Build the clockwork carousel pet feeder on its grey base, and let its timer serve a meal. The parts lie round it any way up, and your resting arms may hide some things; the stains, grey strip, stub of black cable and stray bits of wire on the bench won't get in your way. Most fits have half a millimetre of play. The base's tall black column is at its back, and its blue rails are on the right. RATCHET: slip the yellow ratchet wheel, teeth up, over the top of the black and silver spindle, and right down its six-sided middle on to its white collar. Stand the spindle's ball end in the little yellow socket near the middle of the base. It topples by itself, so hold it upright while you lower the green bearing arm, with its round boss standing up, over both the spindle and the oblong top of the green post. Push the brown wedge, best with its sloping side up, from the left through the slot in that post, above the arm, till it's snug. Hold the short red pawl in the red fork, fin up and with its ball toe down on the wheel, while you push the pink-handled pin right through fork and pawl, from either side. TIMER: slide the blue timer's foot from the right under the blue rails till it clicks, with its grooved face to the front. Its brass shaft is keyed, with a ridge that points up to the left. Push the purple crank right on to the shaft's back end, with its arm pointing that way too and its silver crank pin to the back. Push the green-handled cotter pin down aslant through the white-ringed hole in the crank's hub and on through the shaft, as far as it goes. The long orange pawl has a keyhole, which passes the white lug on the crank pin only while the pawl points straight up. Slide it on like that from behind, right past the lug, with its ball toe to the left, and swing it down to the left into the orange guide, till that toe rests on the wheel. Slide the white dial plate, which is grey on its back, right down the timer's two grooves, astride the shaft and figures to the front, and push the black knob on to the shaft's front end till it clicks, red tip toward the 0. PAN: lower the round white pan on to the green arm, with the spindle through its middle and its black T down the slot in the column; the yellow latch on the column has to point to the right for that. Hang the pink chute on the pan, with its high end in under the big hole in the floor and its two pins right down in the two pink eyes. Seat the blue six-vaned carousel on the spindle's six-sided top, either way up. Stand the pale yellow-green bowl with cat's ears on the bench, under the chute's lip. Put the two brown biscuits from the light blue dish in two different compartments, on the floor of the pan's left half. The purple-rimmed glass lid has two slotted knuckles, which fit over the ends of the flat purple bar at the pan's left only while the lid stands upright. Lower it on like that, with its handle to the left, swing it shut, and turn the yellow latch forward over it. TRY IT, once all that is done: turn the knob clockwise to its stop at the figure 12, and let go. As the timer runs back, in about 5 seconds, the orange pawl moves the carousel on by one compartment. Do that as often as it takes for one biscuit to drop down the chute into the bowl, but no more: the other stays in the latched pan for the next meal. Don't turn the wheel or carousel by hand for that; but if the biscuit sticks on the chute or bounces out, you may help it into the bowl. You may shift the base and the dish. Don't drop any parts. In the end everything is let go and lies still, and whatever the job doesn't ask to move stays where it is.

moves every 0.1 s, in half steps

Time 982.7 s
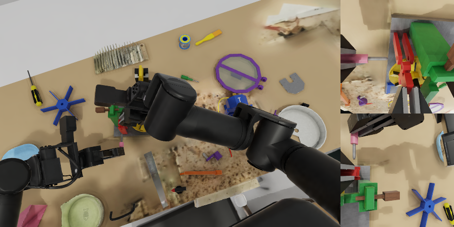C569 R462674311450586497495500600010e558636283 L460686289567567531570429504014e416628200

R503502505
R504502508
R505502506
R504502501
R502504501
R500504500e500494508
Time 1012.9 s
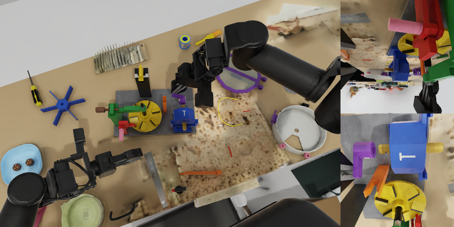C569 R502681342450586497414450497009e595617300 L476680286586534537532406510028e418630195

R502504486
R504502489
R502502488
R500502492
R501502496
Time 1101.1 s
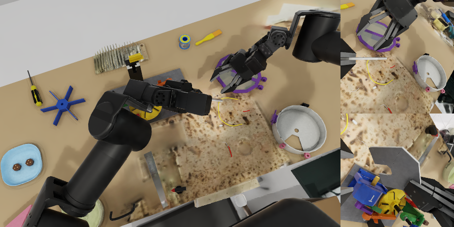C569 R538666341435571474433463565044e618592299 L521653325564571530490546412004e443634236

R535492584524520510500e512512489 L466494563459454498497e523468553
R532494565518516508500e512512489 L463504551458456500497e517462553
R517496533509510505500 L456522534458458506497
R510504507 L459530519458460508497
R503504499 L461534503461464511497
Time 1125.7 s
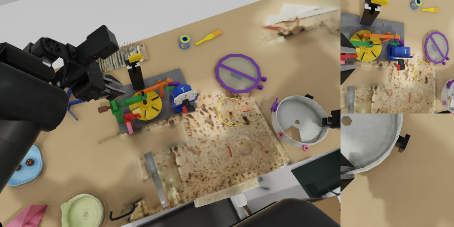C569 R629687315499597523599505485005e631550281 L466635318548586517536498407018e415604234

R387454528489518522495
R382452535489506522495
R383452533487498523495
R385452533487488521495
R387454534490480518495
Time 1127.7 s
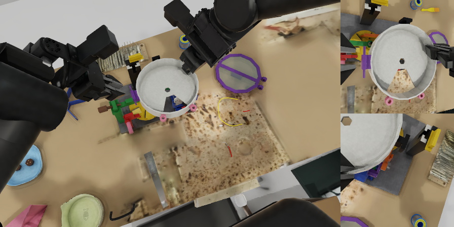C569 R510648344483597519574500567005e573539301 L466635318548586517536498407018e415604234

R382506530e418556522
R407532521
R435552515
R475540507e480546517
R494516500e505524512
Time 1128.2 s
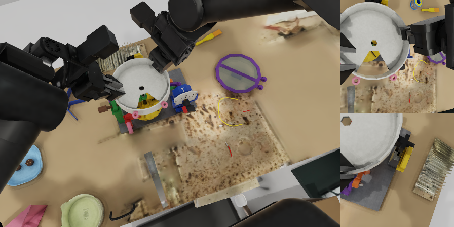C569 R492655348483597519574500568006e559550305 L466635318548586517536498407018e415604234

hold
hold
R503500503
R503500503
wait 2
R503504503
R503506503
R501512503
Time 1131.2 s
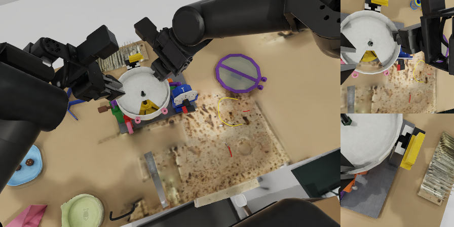C569 R492669348482597518574501567006e563566311 L466635318548586517536498407018e415604234

hold
hold
R499502502502500501514 L500500500500500500514
R499502502502500501513 L500500500500500500514
R503502499500500500510 L500500500500500500510
R503502497
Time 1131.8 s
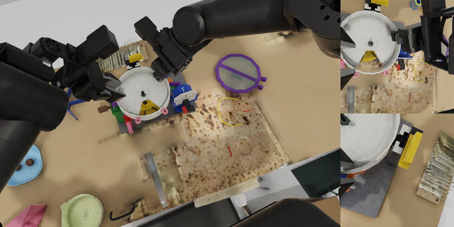C569 R492669349482596519574501567017e563566311 L466635318548586517536498407031e415604234

R503502497
R501502496
R501502496
R501502496
R501502496
R506484494
R509466490
R509446490
R510438488
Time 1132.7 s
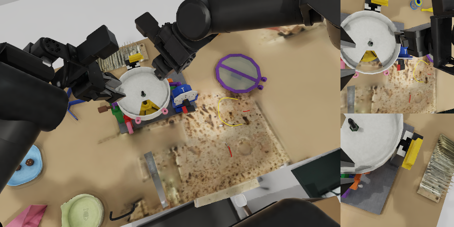C569 R494662347482597519574501567017e568562310 L466635318548586517536498407032e414603234

R516442484505484510500 L488508477498510518500
R519448481509470518500 L479516454499520535500
R542448459508462521500 L466524420500522540500
R558444441511456526500e651488480 L455534396499520537500
R573448428509458526500e663504467 L449538388497518530500
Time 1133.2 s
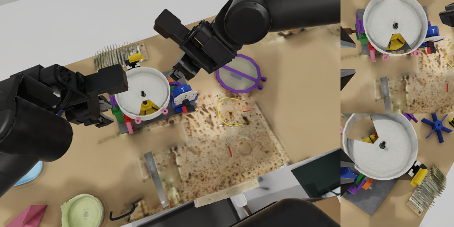C569 R504648338460590518549505587017e594556306 L458640301524596511520506402032e407597224

R573452420507462523500 L452540386496516526500
R575458421509462524500 L449540388499514525500
R577464421509460524500 L452542386499514525500
R574470425509458526500 L452544385497514522500
R565472432509456526500 L454546385496514520500
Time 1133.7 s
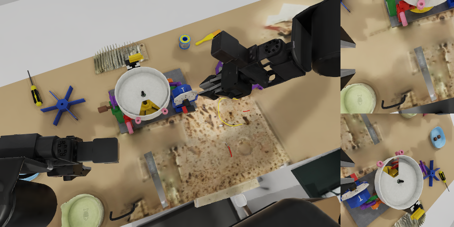C569 R523639319436577504509502600017e630566289 L444650272503600509506509401032e400592198

R543482455507464523500 L450546386495512522500
R520490477506472521500 L450548386495512522500
R505498489503484511500 L452550386496512520500
R504504495 L452550386496512520500
L450554386495512524500
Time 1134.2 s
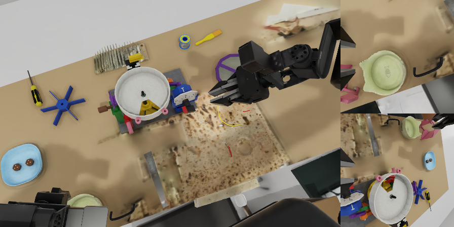C569 R527637314428569496492498600017e640576279 L430661246482598510492509401032e402584170

L450558386495512524500
L449564388492514525500
L446566391493516529500
L453570416492518531500
L461570438490516531500
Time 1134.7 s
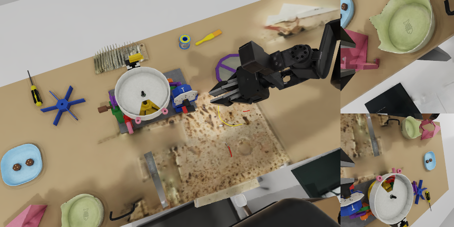C569 R528637314428569495492499600017e640576279 L415675224456589514475503403032e408576157

L485544466493508515500
L500520481
L501504496
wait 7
L493512502
L488526505
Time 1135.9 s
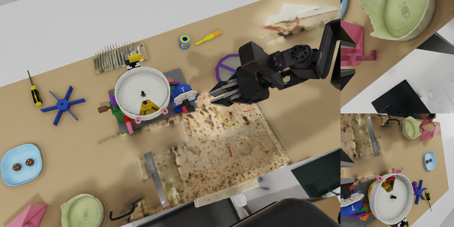C569 R528637314428569495492499600017e640576279 L413681222454588513473500404032e406580159

L484534503
L484536503
L482534503
L482534503
L485528502
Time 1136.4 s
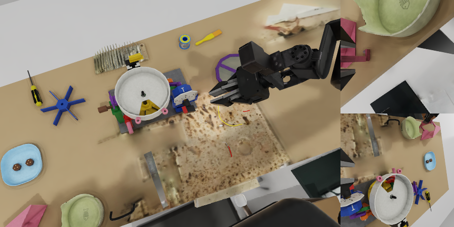C569 R528637314428569495492499600017e640576279 L409690223454588513473500404032e405584163

L489520501
L496510501
L498504499
hold
hold
hold
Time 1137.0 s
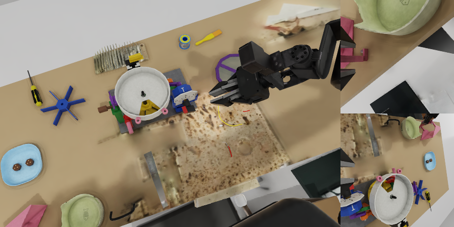C569 R528637314428569495492499600017e640576279 L408692223453588513473499404032e404586164

L501500498501500498468
L501500498500500500468
L499498497500500500481
L502500501500500500491
L500500500500500500491
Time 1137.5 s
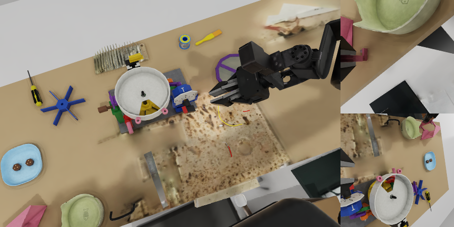C569 R528637314428569495492499600017e640576279 L408692223454588513473500404010e405585163

L501500503500500500491
L500498500
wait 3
L500484500
L500468500
L498446506
L498432506
L498454508
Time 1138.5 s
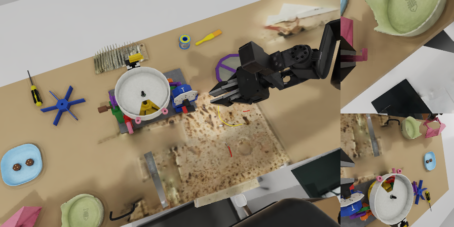C569 R528637314428569495492499600017e640576279 L408682222454588512473499404010e407578159

L498484508
L499496504
L499498504
L499498504
L499498504
L499498504
L499498504
L499498504
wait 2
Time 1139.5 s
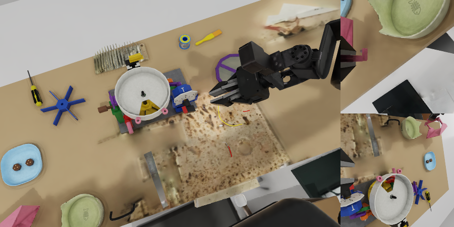C569 R528637314428569495492499600017e640577279 L408681223454588512473499404010e407577157

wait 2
L515464507499498491491
L527426513498496480491
L546412533502492465491
L564418543503488451491
L569430555506486447491
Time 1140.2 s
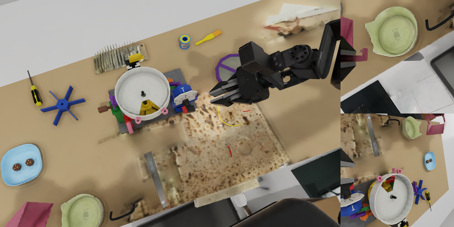C569 R528637314428569495492499600017e640577279 L422665227486599507482504402010e412570151

L568440557507484450491
L571454554506484447491
L576460553507484445491
L575468555506482447491
L579472554504482447491e477514533
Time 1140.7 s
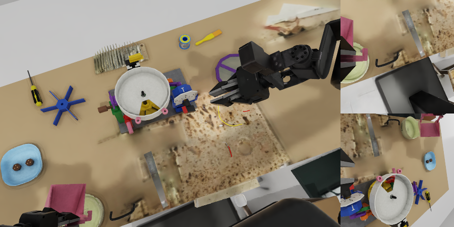C569 R528637314428569495492499600017e640577279 L444654240535593513503513401010e410574154

L584478553505480445491e475516538
L586484554503480444491
L590488555500480446491
L595490559500480446491
L597494564499482449491
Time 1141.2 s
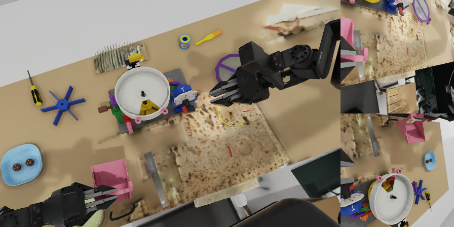C569 R528637314428569495492499600017e640577279 L467649257572565527528508404010e403582167

L597500566496484453491
L594506569497490470491
L591514572497496484491
L581520582498500493491
L568528590
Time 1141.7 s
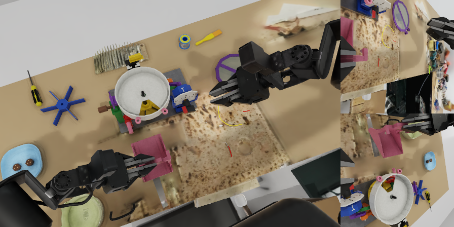C569 R528637314428569495492499600017e640577279 L490652277581550531536500407010e400596191

L538534585e519562588
L514538576e522556563
L501528542
L501512511
hold
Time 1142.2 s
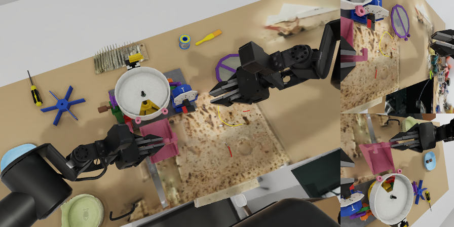C569 R528637314428569495492499600017e640577279 L493657289581550531536500407010e403605204

hold
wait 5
L495502517
L490504532503500499491
L483500547
L480498550
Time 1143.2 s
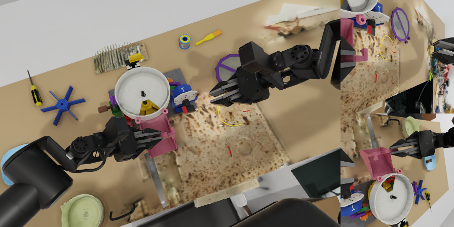C569 R528637314428569495492499600017e640577279 L491659295581549531535500406010e404607207

L481494548
L484492543
L487492536
L489490530
L492492518
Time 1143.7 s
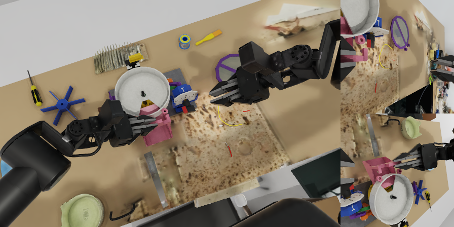C569 R528637314428569495492499600017e640577279 L488658304581549531535500406010e406607213

L498494508
L499496502
L499496502
L499496502
L499496502
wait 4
L499498504
L498496506
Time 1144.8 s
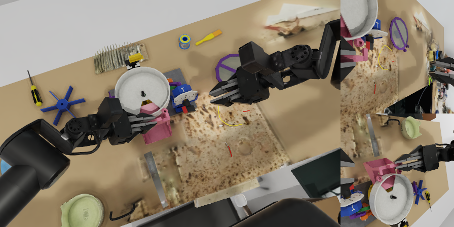C569 R528637314428569495492499600017e640577279 L487657305581549531536501407010e406607214

L497498510
L496500511
L496500513
L496500513
L496500513
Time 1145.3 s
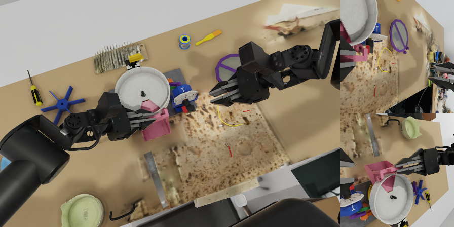C569 R528637314428569495492499600017e640577279 L486657308581549531536500407010e407607215

L496500513
L498500508
hold
hold
hold
L500502500499500502491
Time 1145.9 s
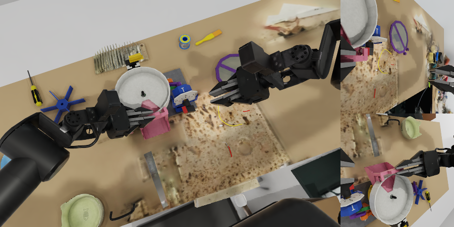C569 R528637314428569495492499600017e640577279 L486657309581549531536501407010e407608216

L500504500
L500506500
L501510498
L501512498
L500512500
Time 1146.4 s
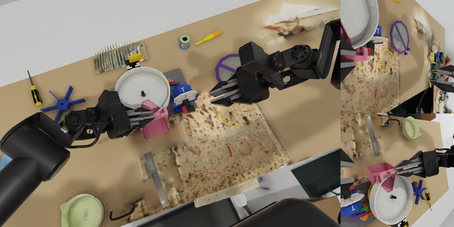C569 R528637314428569495492499600017e640577279 L486658309581550531535501406010e407608216

L500508500
L498508499
L498508499
L498508499
L498508499
L498508499
L498506499
L498506499
L498506499
L498506499
L498506499
L498506499
L498506499
L498502499
L499496497500498500491
L499500497
L499502497
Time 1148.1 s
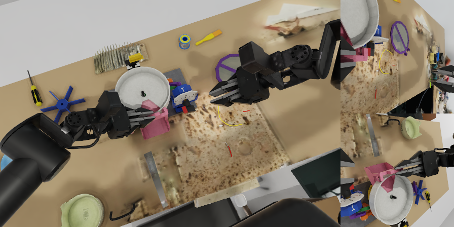C569 R528637314428569495492499600017e640577279 L486658309581550532536501407010e407608216

L499502497
L499502497
hold
L500500500
L499500502
L501500503
L502500501
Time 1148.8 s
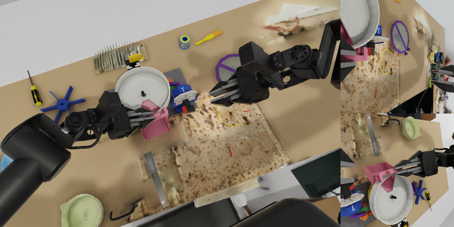C569 R528637314428569495492499600017e640577279 L486658309581549532536501407010e407608216

L501500498
L498502499
hold
L498504499
L498506499
L498506499
L498506499
L498506499
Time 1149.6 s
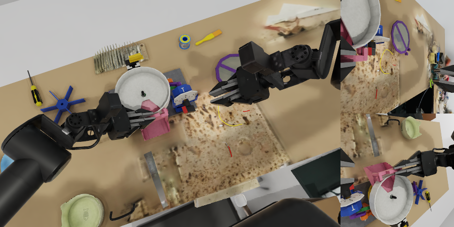C569 R528637314428569495492499600017e640577279 L486659309581549532536501407010e407608216

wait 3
L500502500
L500504500
L500504500
L499504502
hold
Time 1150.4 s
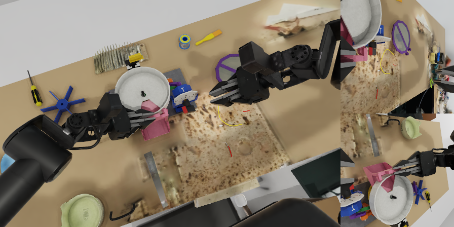C569 R528637314428569495492499600017e640577279 L486660309581549532536501407010e408609216

hold
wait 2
L498500499500500500517
L498500499500500500517
L500500500500500500513
hold
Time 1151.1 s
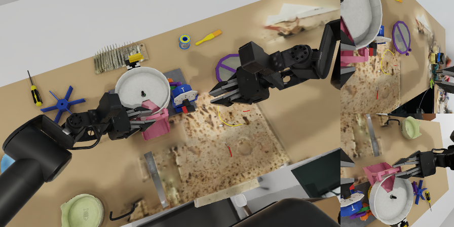C569 R528637314428569495492499600017e640577279 L486660309581550532536501407025e408609216

hold
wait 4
L485490493
L471482487
L454472486
L448464484
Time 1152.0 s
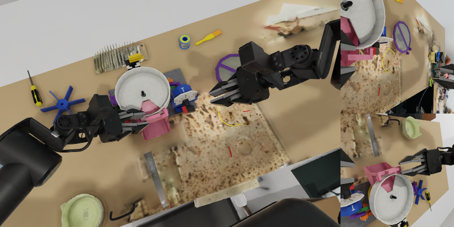C569 R528637314428569495492499600017e640577279 L480657306581550531536500407025e405606212

L441482494494482506500
L440502504486464512500
L417516505485462514500
L391522508485466514500
L373528511485466514500
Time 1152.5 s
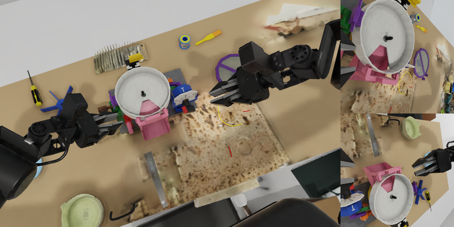C569 R528637314428569495492499600017e640577279 L458660307564562545561494421025e402600204

L372528515488470513500
L374532515488472511500e500504487
L374534515489472509500e502508492
L376538514489472509500
L378542514488472511500
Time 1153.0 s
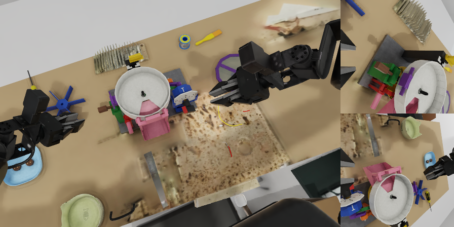C569 R528637314428569495492499600017e640577279 L426670310545573552580494440025e402600203

L383542518488472511500
L382544522488472511500
L385552525488468513500
L391560527485464514500
L426560529484464512500
